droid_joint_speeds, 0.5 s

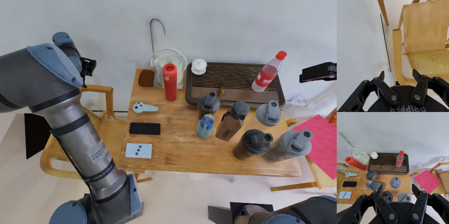R joints -71 -53 -112 -78 81 15, 370 -355 422, 47 0 -88, 3 -100 2, 87. L joints -61 -134 -83 -50 94 124, 685 551 -20, 1 9 -100, -100 10 0, 87. Camera 81 -1 769, 46 6 -88, 5 -100 -4

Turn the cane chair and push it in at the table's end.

[0.00, 0.00, 0.00, 0.00, 0.00, 0.00, 0.00, 0.00, 0.00, 0.00, 0.00, 0.00, 0.00, 0.00]
